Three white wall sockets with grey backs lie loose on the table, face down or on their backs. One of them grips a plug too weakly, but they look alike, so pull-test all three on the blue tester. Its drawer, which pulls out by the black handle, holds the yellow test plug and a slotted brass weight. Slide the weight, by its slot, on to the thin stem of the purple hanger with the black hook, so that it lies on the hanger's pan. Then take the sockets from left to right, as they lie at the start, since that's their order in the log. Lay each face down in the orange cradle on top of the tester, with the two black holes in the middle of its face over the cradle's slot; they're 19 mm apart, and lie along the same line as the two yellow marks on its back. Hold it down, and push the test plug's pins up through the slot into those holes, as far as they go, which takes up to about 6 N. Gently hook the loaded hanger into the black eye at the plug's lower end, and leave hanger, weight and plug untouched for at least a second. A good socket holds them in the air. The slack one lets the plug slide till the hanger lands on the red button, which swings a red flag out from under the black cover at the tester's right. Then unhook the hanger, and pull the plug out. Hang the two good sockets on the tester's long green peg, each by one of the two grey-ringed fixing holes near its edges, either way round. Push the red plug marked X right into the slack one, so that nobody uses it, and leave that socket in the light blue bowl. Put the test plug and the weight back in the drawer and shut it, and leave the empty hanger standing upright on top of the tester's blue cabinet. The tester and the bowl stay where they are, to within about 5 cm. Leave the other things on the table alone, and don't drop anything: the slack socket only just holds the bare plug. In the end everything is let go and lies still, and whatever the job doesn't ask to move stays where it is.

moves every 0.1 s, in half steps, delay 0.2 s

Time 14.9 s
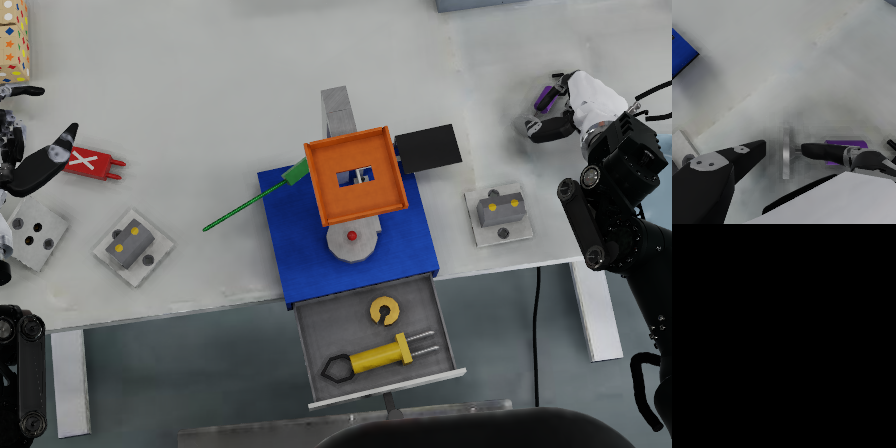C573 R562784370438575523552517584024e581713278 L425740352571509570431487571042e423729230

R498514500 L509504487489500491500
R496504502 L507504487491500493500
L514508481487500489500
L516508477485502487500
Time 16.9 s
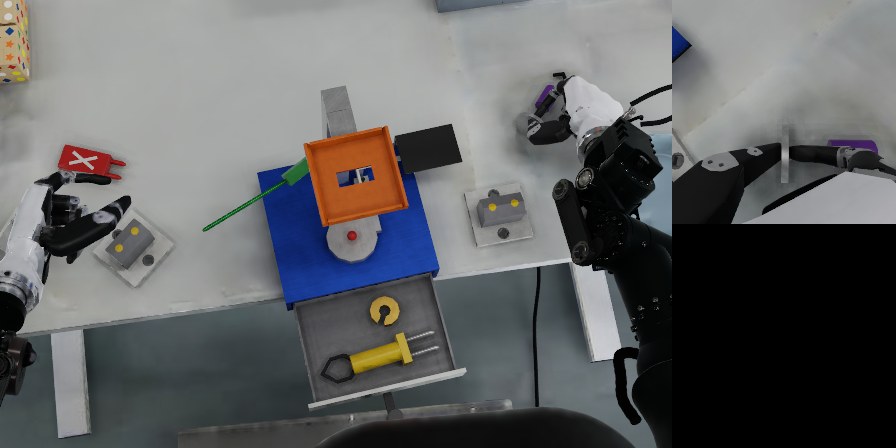C573 R561788370438575522551517584004e576712279 L441749331576509564440548564038e404716225

L513506487492502495500
R498490498500498498500 L515506487493500493500e483478507
R498482496500496498500 L519506486493500491500e483476509
R503482492502494498500 L521508484491502493500
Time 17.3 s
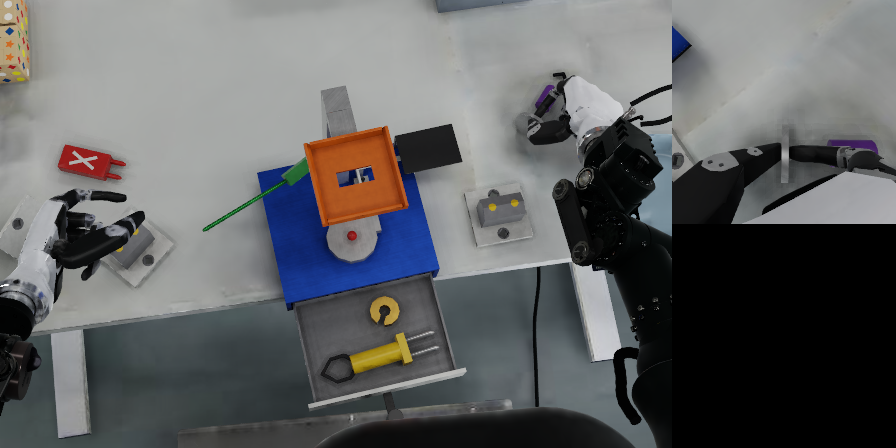C573 R561787370438575522551517584004e577712279 L444750328577509563443554562038e401712226

R507484491500494496500 L521508484491502493500
R505484490500494496500e537492495 L521508484491500491500
R503486494e530490499 L521508486491500491500e485478511
R506484497502494496500 L521508486491500493500e485474515
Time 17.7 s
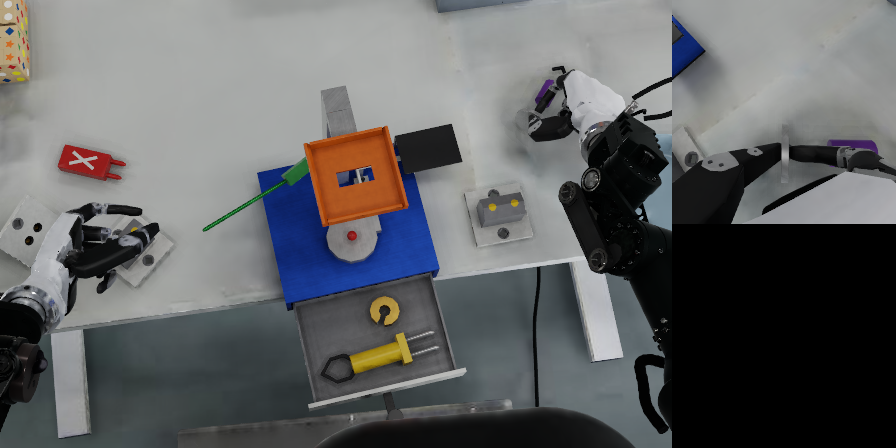C573 R560783369438576520548516586004e584713277 L448752325578509562447561559038e399709227

R501488492502490496500 L519506490493502493500
R499494486502488496500 L525506488491502491500
R501496484502488496500 L525508486491500491500
R499496486502488496500 L525508486491500491500e490482517
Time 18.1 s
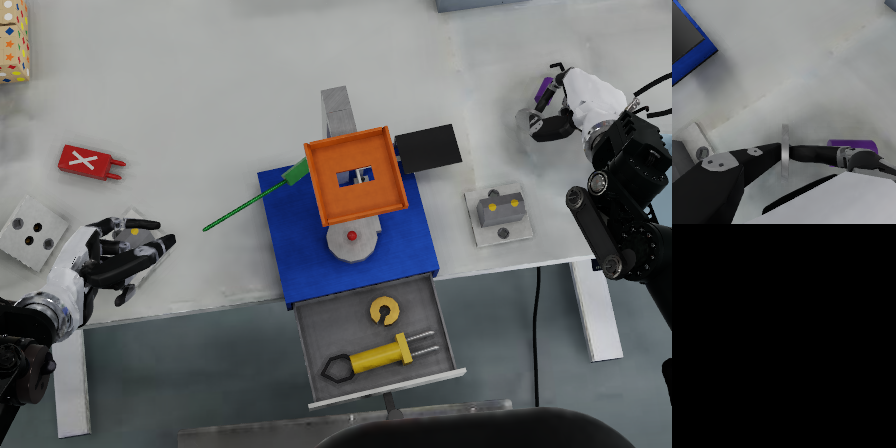C573 R560780368438577518543514589004e589712276 L452754322579508561451568554038e397706229

R501496486500490496500 L525508486489502491500e488476521
R497494486500490496500 L521506492490502495500
R497494484502488496500 L525506492490500495500
R499496484502488496500 L527508490491500493500
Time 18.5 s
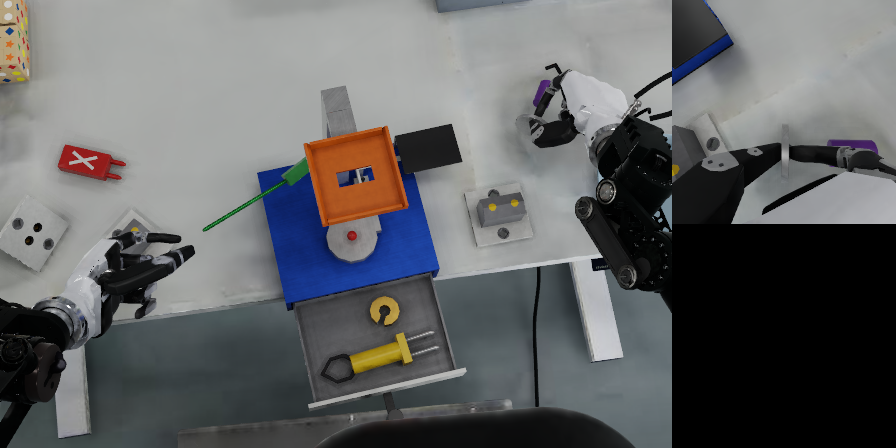C573 R559778365439578513535511593004e593711274 L458755319580508560456576549038e396705232

R499496484500488496500 L529506488491502491500e494484522
R497494484500490496500 L527508488491502491500e492478525
R497494486502490496500 L521506494492500495500
R501500488502492496500 L514504497494500497500
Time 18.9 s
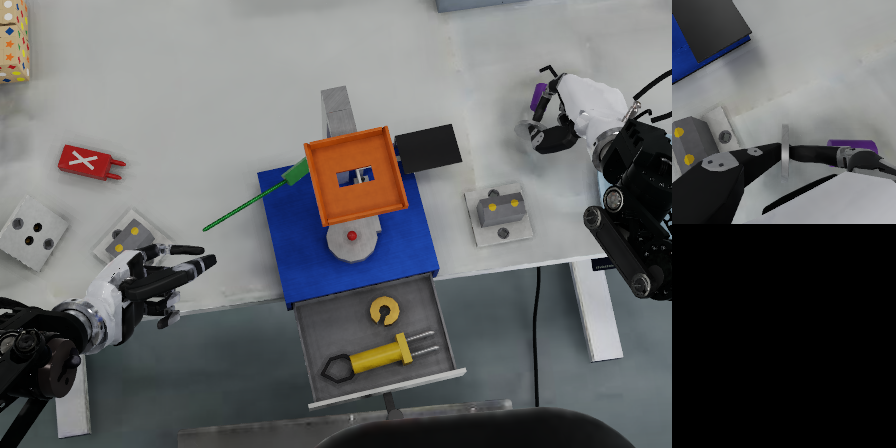C573 R559776363440579510528510595004e596711273 L464757317581507559461581544038e397704234

R499500486500492496500 L518504496492500495500
R495496484500490496500 L525506494491500493500e500486524
R493494483502490496500 L531506493491502493500e499484530
R495496484502490496500 L522506498492502495500
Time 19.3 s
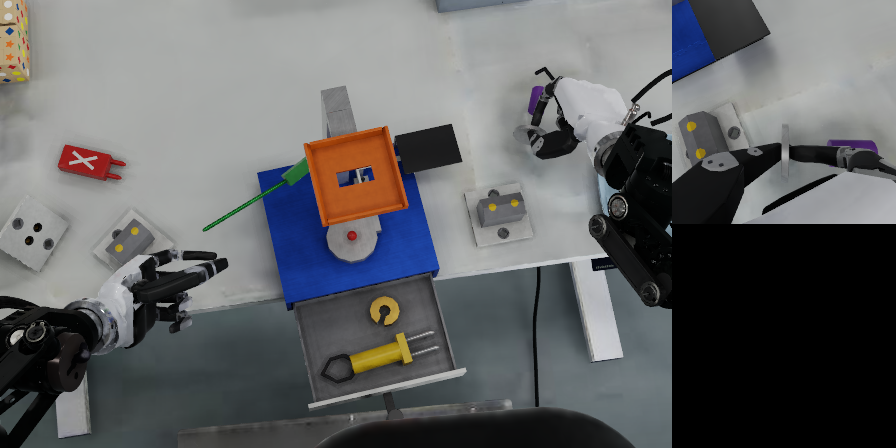C573 R558775361441581507522508597004e599710272 L469758315581507558465586538038e397704238

R496496482502488496500 L524506496491500493500
R496496482502488496500 L529506492491500493500
R497498486500492498500 L522504496492502495500e502486526
R495498484500492498500 L522504496492502495500e501480532
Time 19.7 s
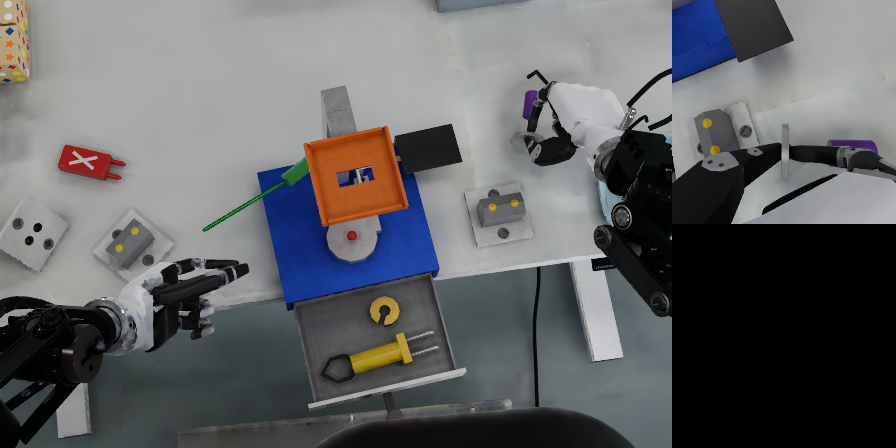C573 R557773358442582505515505599004e602709271 L473759314582508557468589534038e398703242

R494496481502490496500 L520504502492500497500
R494496479502490496500 L528506498490500495500
R494496479500490496500 L530506497491502493500
R492496479500490496500 L528506496491502493500e510490529
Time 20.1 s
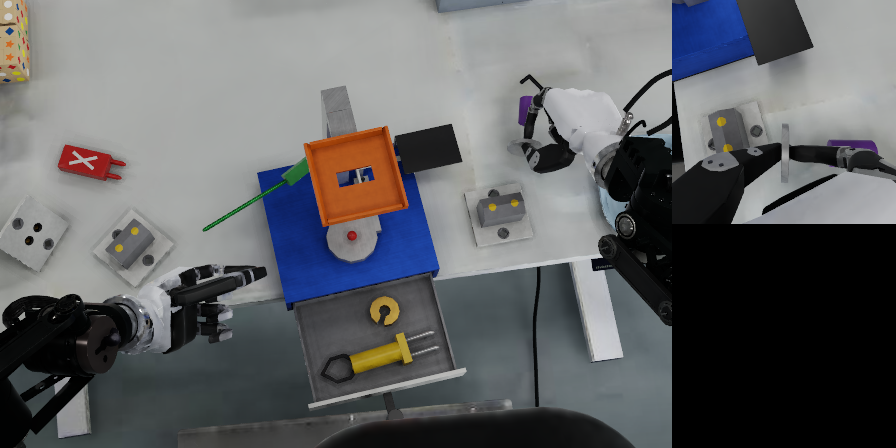C573 R555771355444583502508503600004e604708269 L479760313582508556472592527038e399701247

R492496481502488498500 L528504496490500495500e507484533
R494498481502490498500 L522502500494502497500
R496498482502492496500 L524502500492502495500
R494496479502490496500 L528504498490502495500
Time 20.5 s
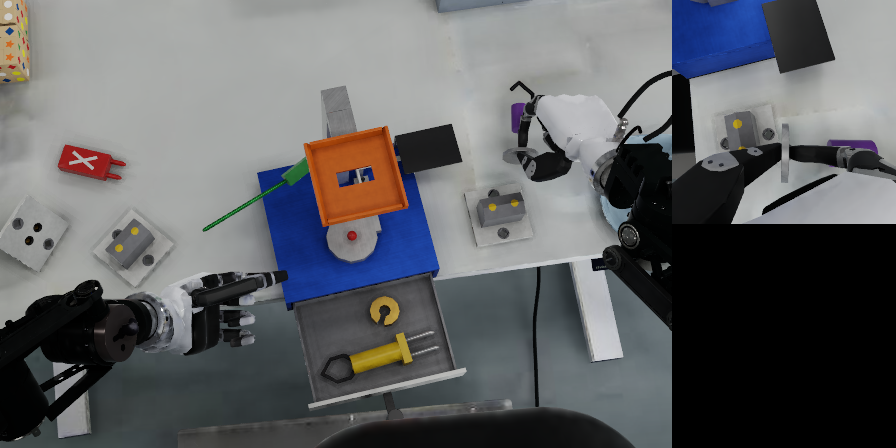C573 R553770352445584499501502600004e607707268 L484761312583509555476595521038e401701252

R492496479502490496500 L530504499490500495500e515490531
R492496479502490496500 L530506499488500495500e515484533
R492498479500490496500 L526506502492502497500
R492498479500490498500 L530502503492502495500
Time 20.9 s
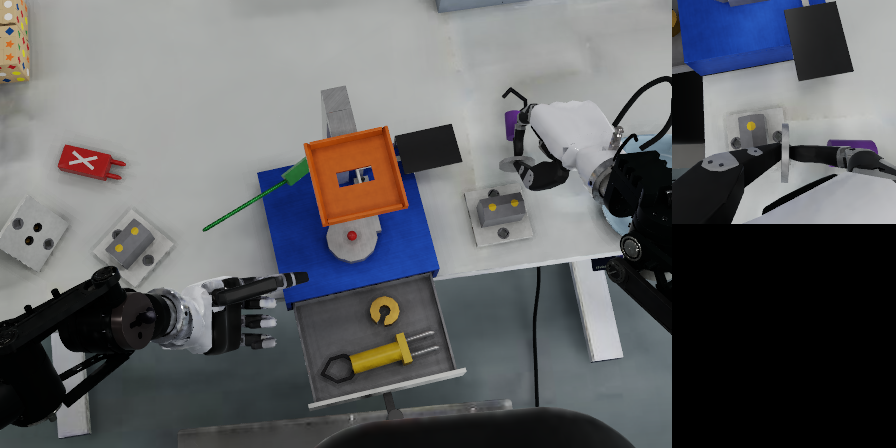C573 R552768348447585497494500600004e609706267 L490762312584510554480597514038e404701256

R492496479502490498500 L528504498491502493500
R492496479502490496500 L528504500490500495500e517488530
R490498479502490496500 L528504500490500495500e519482534
R488498477502490498500 L528502504492502497500
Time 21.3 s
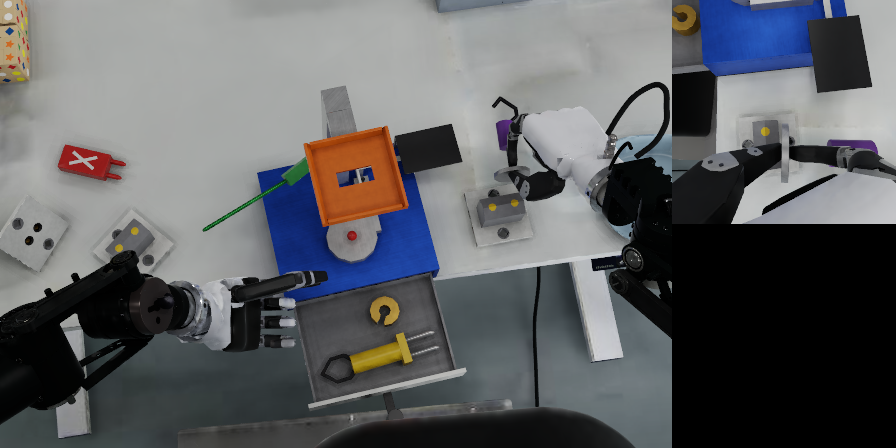C573 R550767344449586494487499599004e610705266 L496763311584510553484599507038e408701261

R488498475502490498500 L530502503490502495500
R490496477502490496500 L530502501490502495500
R490496479502490496500 L530502503490502495500e524488528
R490496479502490496500 L530502503490500495500e523482530
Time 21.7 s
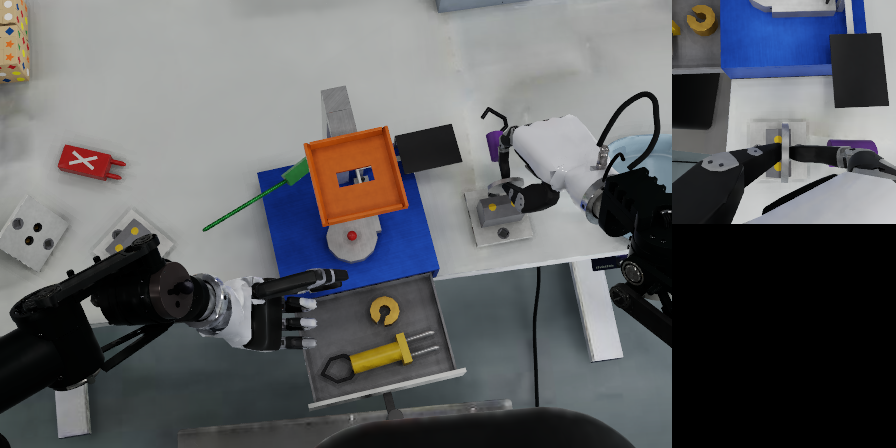C573 R547766340452587493480497598004e612704265 L501764312585511551487599501038e412699266

R488496475502490498500 L516502505
R486498473502490498500 L506500503
R486500471502488496500
R484498473502488496500 Le503476514
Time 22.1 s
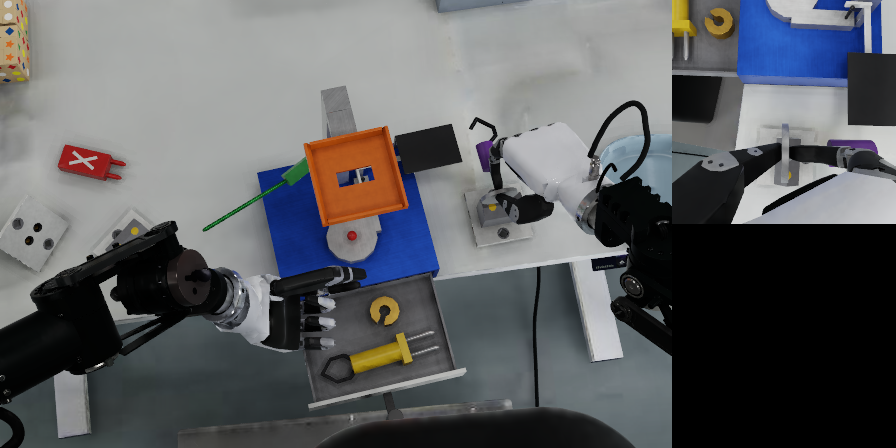C573 R545765336454588491473496596004e613702264 L505764312585511551489599496038e415697270

R484496473502488496500 Le505472516
R484496473502488496500 L496500504
R486498473502490496500
R484500473502490496500
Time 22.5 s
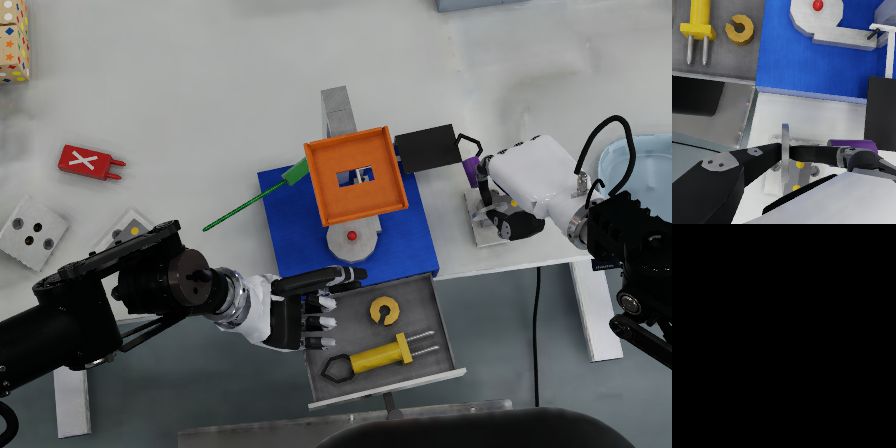C573 R542764331457590489464494593004e615701264 L505764312586511551489599497038e415695271

R484500473502488496500 Le505476514
R484500473502488498500 Le505474514
R484498473502488498500
R484498471502488496500
